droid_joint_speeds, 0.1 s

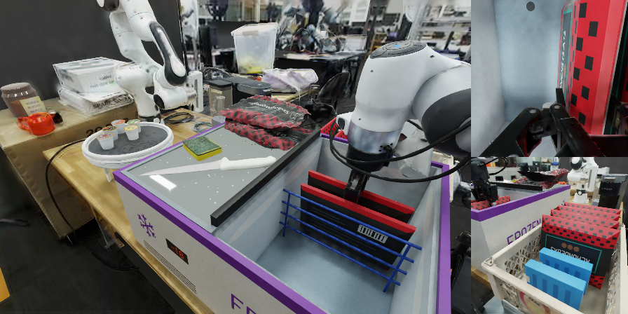R joints 38 -1 -17 -147 -17 144 21, 419 133 181, 4 -16 -99, -22 96 -17, 43. Camera 258 629 553, 68 -53 -50, -62 -78 -1

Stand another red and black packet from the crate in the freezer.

[0.01, 0.00, -0.01, -0.01, 0.06, 0.02, -0.05, 0.45]
